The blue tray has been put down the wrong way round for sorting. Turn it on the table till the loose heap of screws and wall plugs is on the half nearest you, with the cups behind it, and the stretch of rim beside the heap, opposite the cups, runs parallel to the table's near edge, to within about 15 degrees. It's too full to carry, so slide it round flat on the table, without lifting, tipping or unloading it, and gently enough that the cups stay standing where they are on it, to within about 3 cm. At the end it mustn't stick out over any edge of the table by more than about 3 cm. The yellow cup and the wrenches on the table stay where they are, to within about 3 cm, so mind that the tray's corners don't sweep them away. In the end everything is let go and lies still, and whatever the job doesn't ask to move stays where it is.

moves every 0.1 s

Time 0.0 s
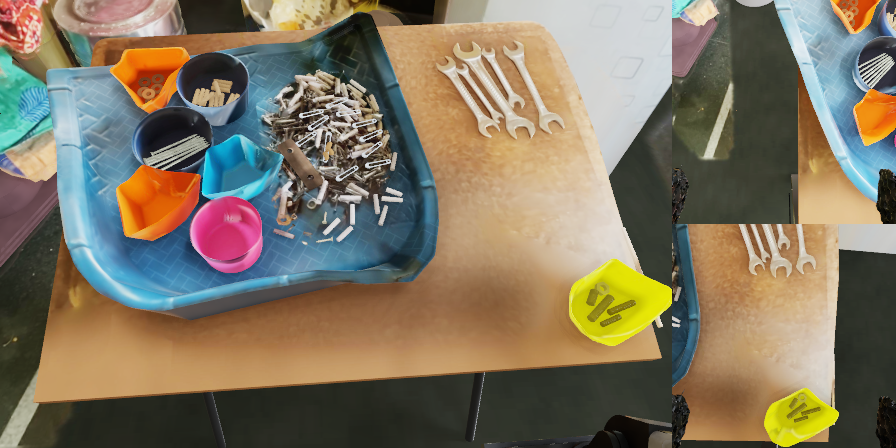C566 R580567304497589545600500506094 L415562298493589546600504508094

R496503505500500500460 L504503498500498499470
R492506511500499500460 L507505497499496499470
R481516526501499501477 L517512492499490496484
R472524540501499501500 L526515488500485495500
R463533556501499502500 L533520484500478493500
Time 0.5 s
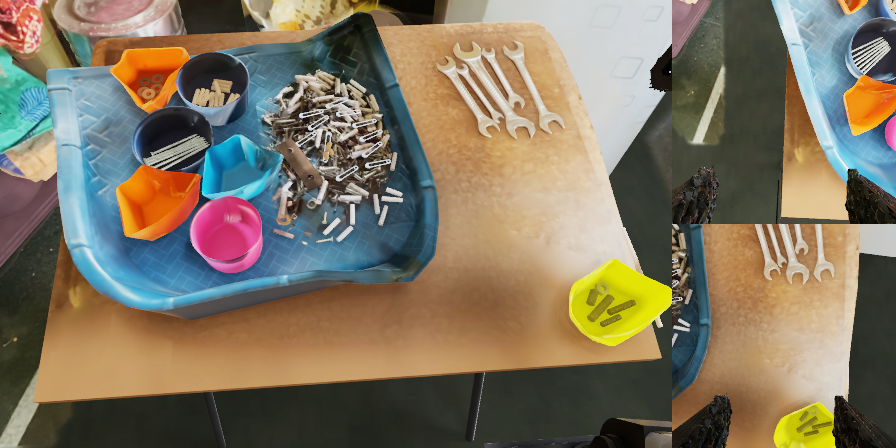C566 R573572311494590543599501512052 L422569296494592540599501513065

R459535567503501502500 L534520483502473493500
R457537572505502502500 L531523485502468492500
R456537573506502502500 L529526486502465491500
R456537573507501503500 L526527488502463491500
R456537573507501503500 L524528489502463491500
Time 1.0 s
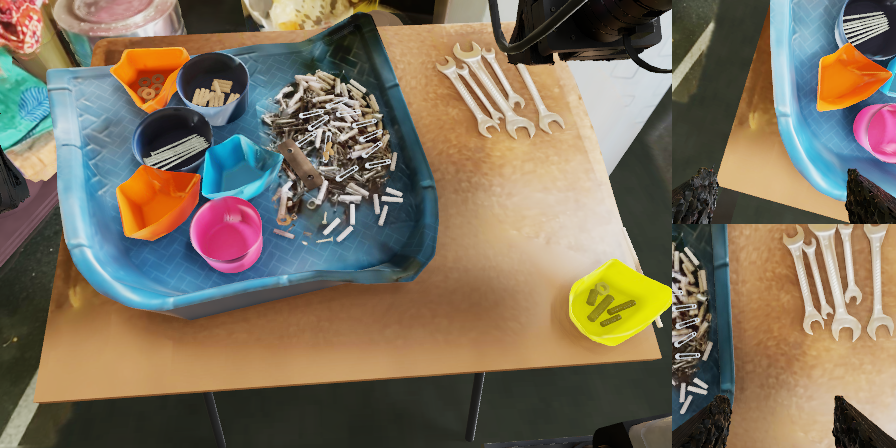C566 R555592335490591540599503517052 L437582288492594532591494541065

R455535574509500504500 L522528490502463491500
R454531575510500504500 L521528491502463490500
R453531574511499505500 L520529491502463490500
R453534572510498505500 L519531492502463490500
R456536566509498505500 L517531493502465491500
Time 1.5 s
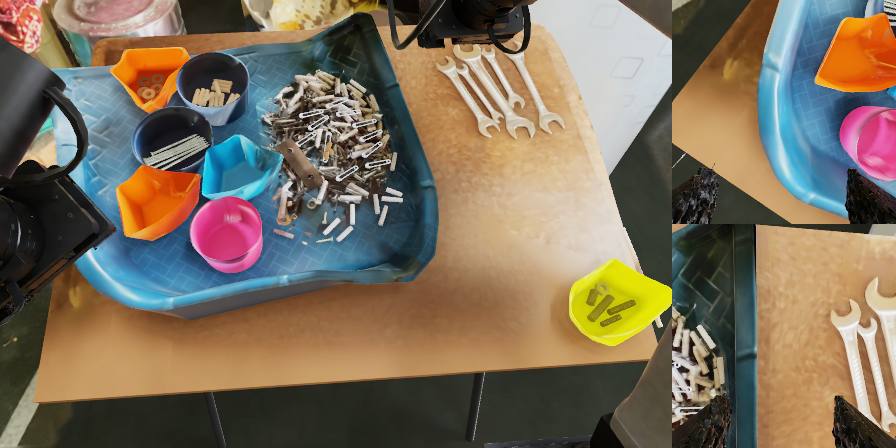C566 R538611361486589544598505521052 L446597282491596525569488572065

R458537561508497505500 L515530495501467492500
R464531550507497505500 L511525498501472493500
R469526541506497505500 L509523499501476494500
R476516528505498504500 L506517499501482496500
R480509521504498504500 L505512499501487497500
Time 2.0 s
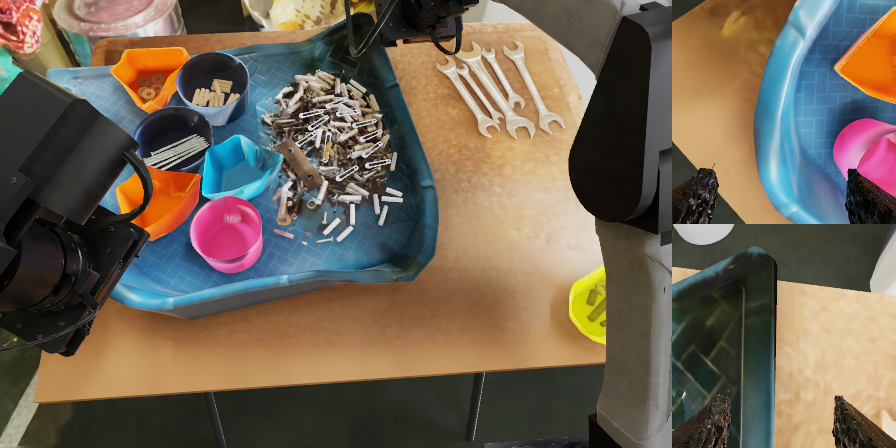C566 R529625376483586547597506524052 L450606280492597523545483588065

R484503513503498504500 L502507500500491498500
R487499509503499504500 L500505499500495500500
R488500506502499503500 L499504497499497501500
R489501505501499503500 L499504496
R489501504501499503500 L499503496
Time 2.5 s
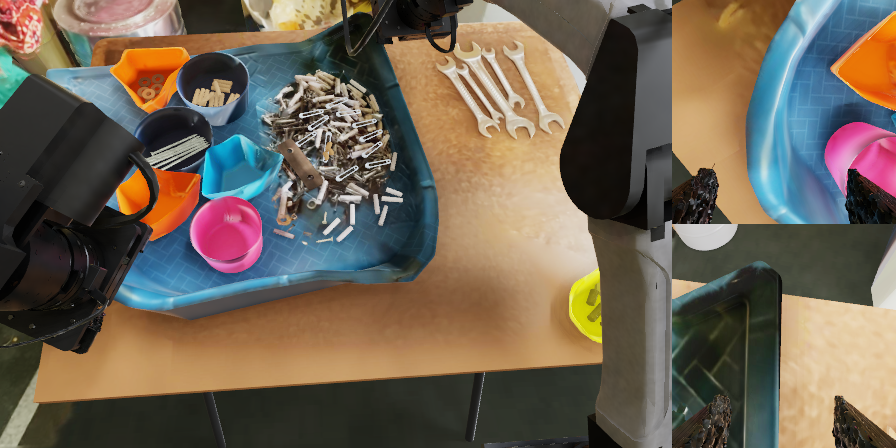C566 R528625378483585549597506524052 L451607281493597524540481590065

R489501504501499503500 L498503496
R491502502 L498503497
R494501502 L497502497
R497500502 L498501498
R499499502 L498500498
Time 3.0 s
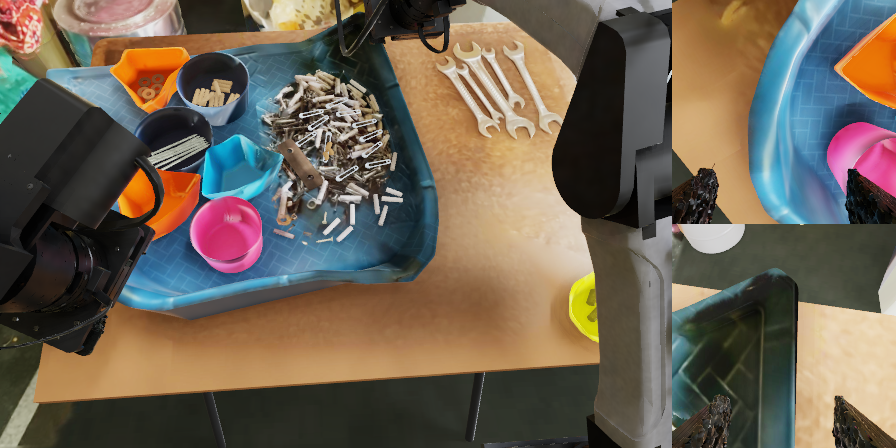C566 R525626379480585549596508525052 L451607280492597523539482590065

L498500499
hold
hold
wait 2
R501503501 L499504499
R500506501 L499508499
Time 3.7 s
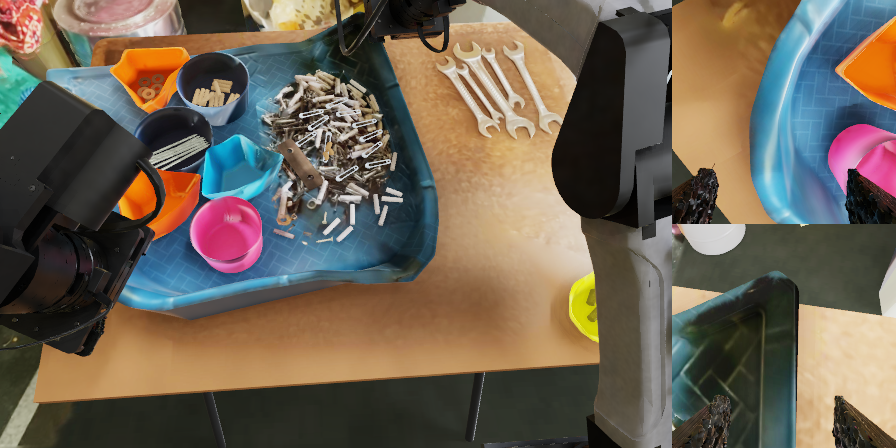C566 R525626379480585549596508525052 L451608280491597522540483590065

R499513503 L499515500
R498518504 L500519504
R498521504 L502521507
R498522504 L503521511503500497500
R498519504 L504519512504500497500
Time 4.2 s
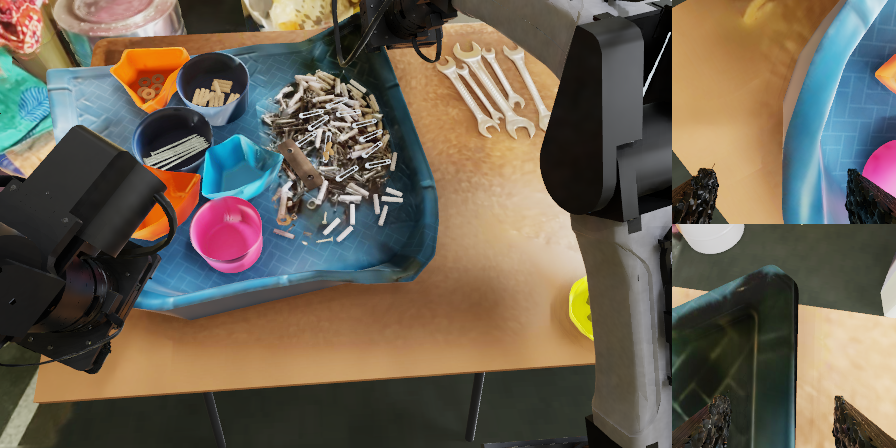C566 R524632381480585549597508525052 L449617277489598518540488591065

R497517504 L505517513505501497500
R498513503 L504512513505501497500
R498509502 L504507513504501497500
R498504501 L503502512504501497500
L503500510503501498500
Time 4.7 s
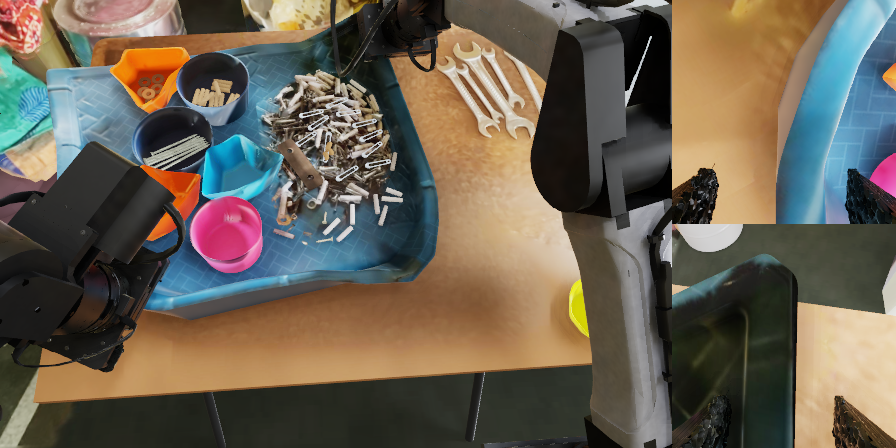C566 R524637382480585549597508525052 L450622279490597520540486591065

L502499508503501498500
L502499507502501498500
L502499507
L502499507
L502499506
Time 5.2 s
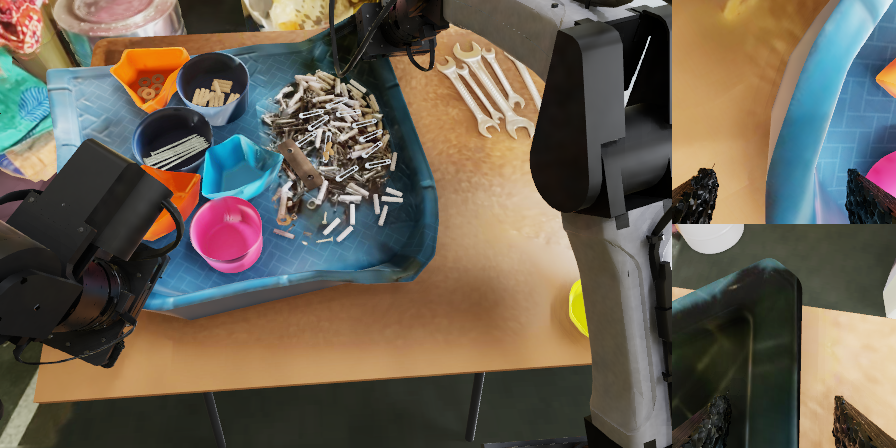C566 R524637382480584550596508525052 L450622280490597521540484590065

L502499504
L502499502
L502499501
hold
hold
hold
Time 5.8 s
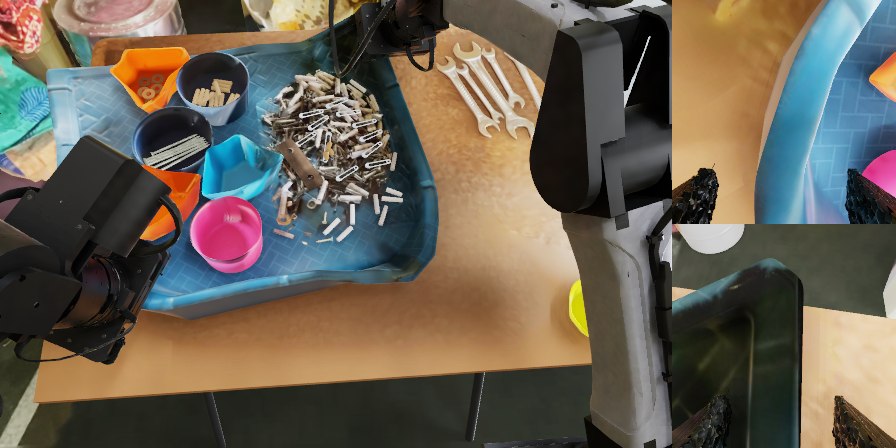C566 R523637382480584550596508525052 L450622281491597522540483590065

hold
hold
hold
hold
R501501499500500500460 L500500500501500500460
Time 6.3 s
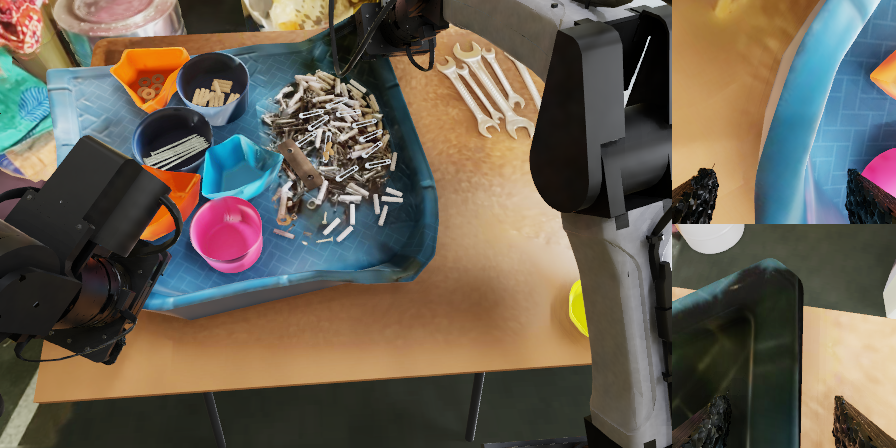C566 R523636382480584550596508525043 L450622280492597522540483590055

R501501499500500500460 L500500500501500500460
R501501499500500500467 L500499501501500500460
R503501500500501499476 L499500499500500501475
R503501500500500499476 L499500498500500501475
R503501500500500499476 L499500499500500501476
R504495497500502499490 L496498500500501501490
R506489495499504498490 L493497500500503501490
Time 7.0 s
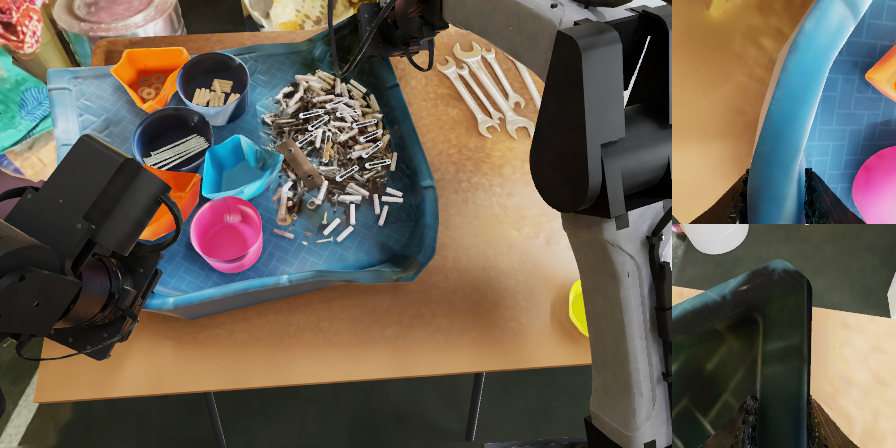C566 R523636382478584549596510526025 L451621281492597523540482590025

R509489488498508498490 L485497503500508501490
R512489482497512498490 L477497504500513501490
R516490473496517498490 L469496506500519502490
R519490467494521497490 L466496507501523503490
R521489462493523498490 L465496509501526504490
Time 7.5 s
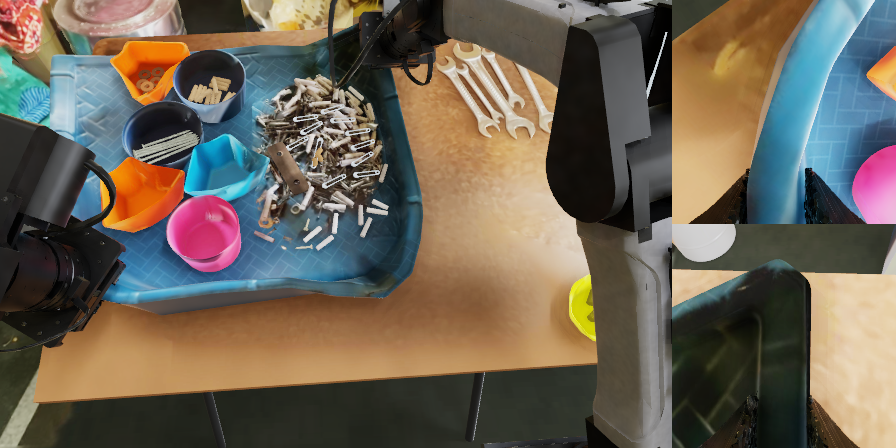C566 R524636376484584551599511514025 L441621284496598522550483585025

R523489459492525498490 L465495511502529504490
R525490455491527498490 L465495514502532505490
R527490452491529497490 L466495517503534505490
R531490445490531497490 L467494524503537506490
R534491438489534497490 L468492531504540506490
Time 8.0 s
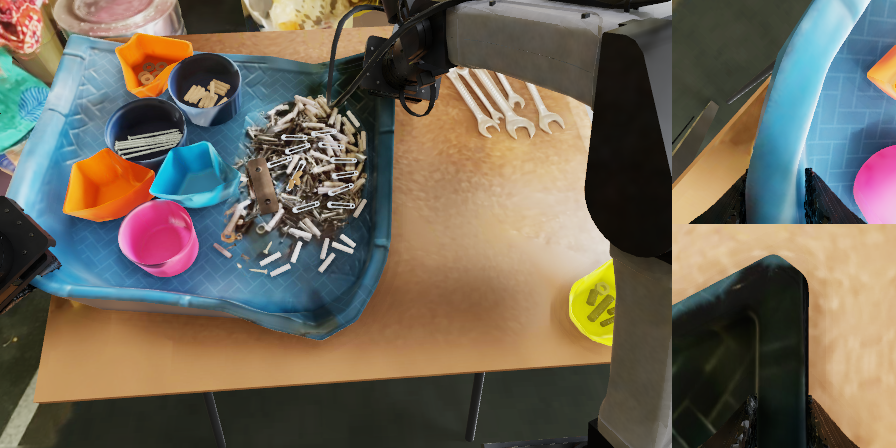C566 R527637360493588547598514489025 L425621289501598522569484571025

R537492427487537497490 L469491541506543507490
R538494418484538497490 L471489548509545509490
R500500500500500500490 L500500500500500500490
R500500500500500500490 L500500500500500500490
R498499508501496499490 L511500486501493500490
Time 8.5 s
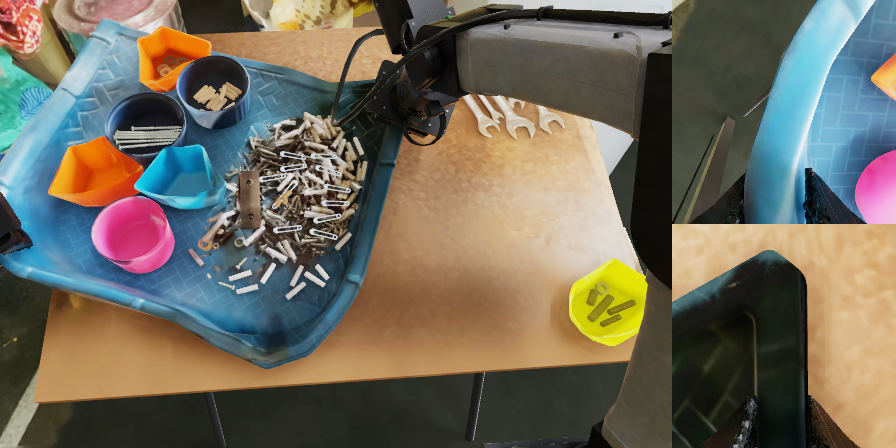C566 R530637348499591542595514472025 L418621295500598522578486561025

L511501486501495500490
R502499502 L509500489499496499490
R502499502 L508500492499497498490
R502499502 L508500492498497498490
L508500492498497498490
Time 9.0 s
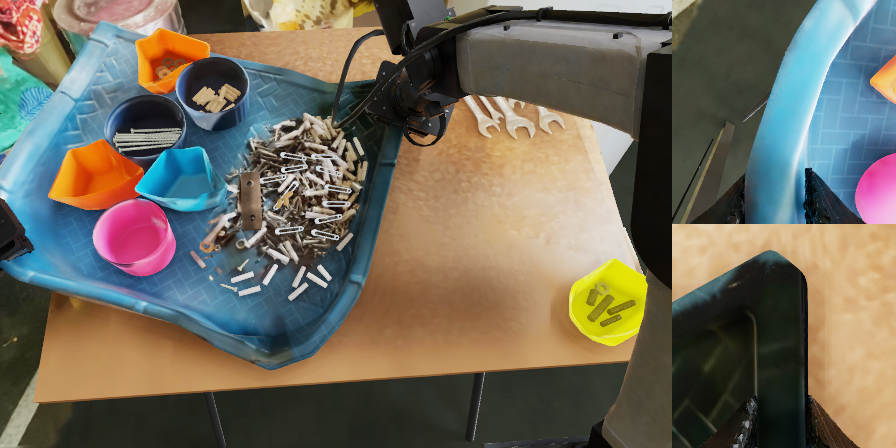C566 R529637348499590543595514473025 L419621293499597523577486562025

R502497497499501499490 L506498495499501498490
R503495493498504498490 L503496497500504499490
R507493481496509497490 L497493504502512500490
R512492471493515496490 L492490511503519501490
R516493456491521497490 L490488521505527502490
R522493445488526497490 L488486531507533504490
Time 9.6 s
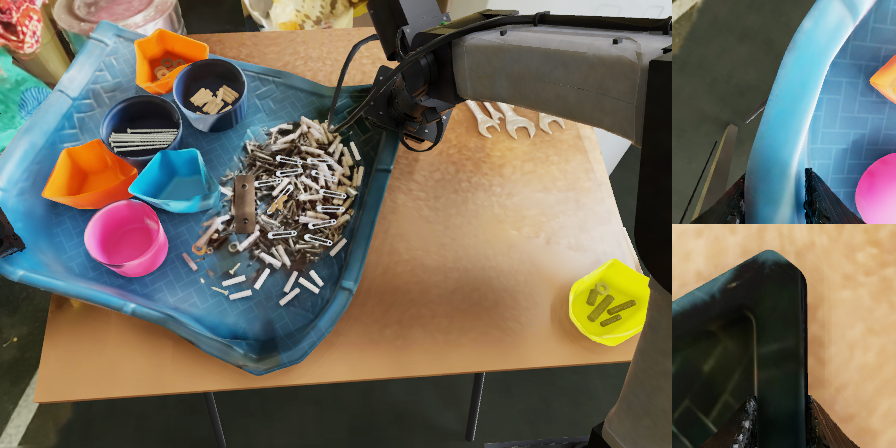C566 R529637344500591541594514468025 L415621295500597523581487558025

R528494436486529497490 L492484539509536505490
R531495433485530498490 L496484543511538505490
R532495429484530499490 L502482548512539504490
R531496426483530500490 L505481551513539504490
R528497425482529501490 L509479556515539504490
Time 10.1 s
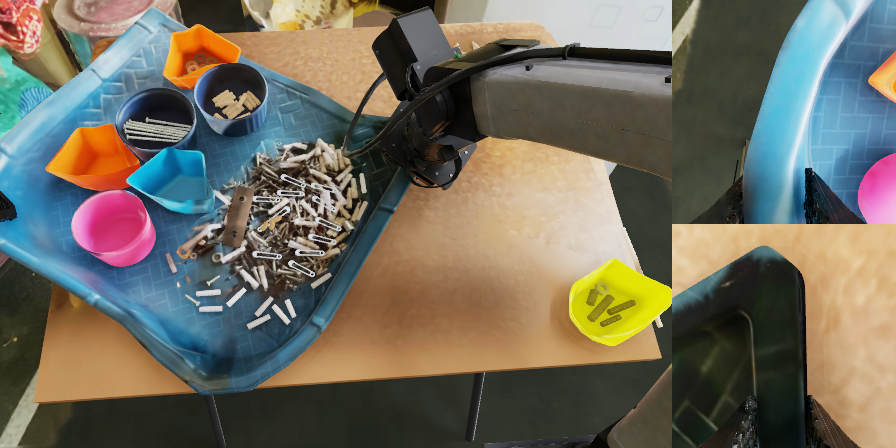C566 R533636327506594533583514445025 L412621306504597524593487535026

R525497424481528502490 L513478559516539504490
R522498423480528504490 L518477563517539504490
R519498421478527505490 L522476566519539504490
R514498420478527507490 L526477568519539503490
R509498418477526509490 L529475570520540502490
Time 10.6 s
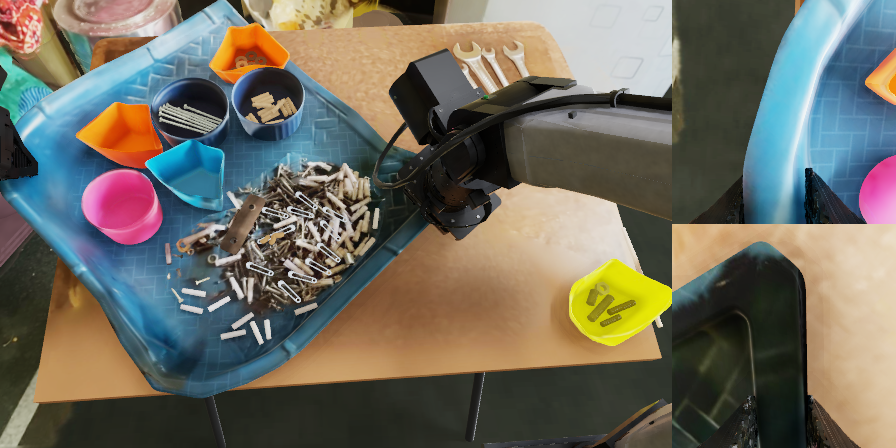C566 R538636310508597524565513425025 L415621321511596527599487508026

R502499417476524510490 L533475572520540501490
R497499418476522511490 L536476570519539500490
R490499419476520512490 L539476567518537500490
R485499419475517514490 L542478565518536499490
R500500500500500500490 L500500500500500500490
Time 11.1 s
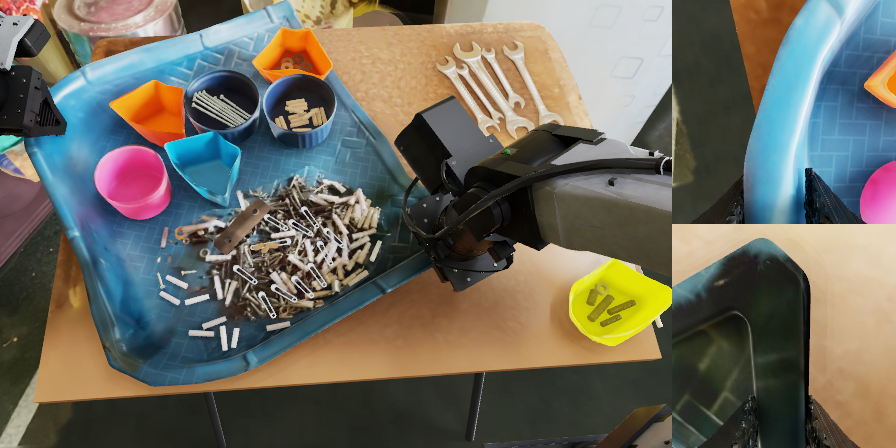C566 R537636295502598517547514413025 L420621336517595528598487485026

R500500500500500500490 L500500500500500500490
R501499504500497499490 L499500488500496499490
R500499499 L502499494
L498499490
L498499490
